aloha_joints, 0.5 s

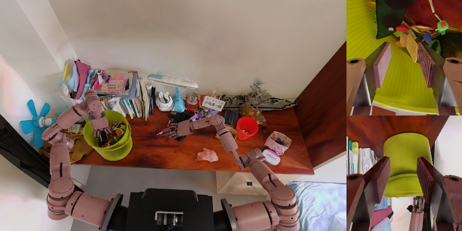R joints -43 90 79 -59 67 76 121, 456 66 197, 1 83 -56, -99 6 8, 33. L joints -147 -53 132 -93 -79 116 -81, 393 416 223, -23 3 -97, 38 -92 -12, 33. Camera -101 -16 1301, 53 3 -85, 5 -100 0
[-2.566, -0.921, 2.304, -1.616, -1.381, 2.031, -1.412, 0.40, -0.749, 1.573, 1.376, -1.023, 1.174, 1.319, 2.104, 0.40]

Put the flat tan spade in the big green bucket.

[-2.621, -0.790, 2.143, -1.767, -1.464, 2.080, -1.452, 0.42, -0.749, 1.573, 1.376, -1.023, 1.174, 1.319, 2.104, 0.41]
